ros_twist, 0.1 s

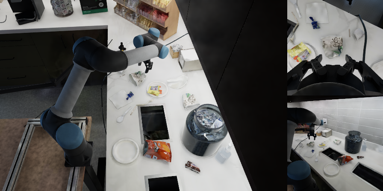R 380 603 83, -25 -14 -96, -49 87 0, 85. Camera 327 -510 1128, 4 64 -77, 100 -4 1

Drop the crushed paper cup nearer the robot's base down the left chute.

twist: {linear: {x: -0.014, y: -0.007, z: -0.073}, angular: {x: 0.00, y: 0.00, z: 0.00}}
gripper: {position: 0.085}
